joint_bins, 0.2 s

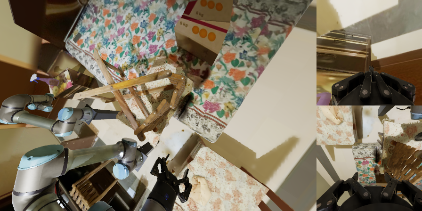R joints 23 -114 104 -92 -64 -62, 372 -584 1004, 47 2 -88, 2 100 3, 87. L joints 194 -26 80 -172 -109 31, -247 1129 463, 20 51 -84, -93 36 0, 0. Camera 555 -513 1458, -6 28 -96, 54 -80 -27

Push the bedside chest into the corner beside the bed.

128 128 128 128 128 128 254 128 127 130 126 128 128 0
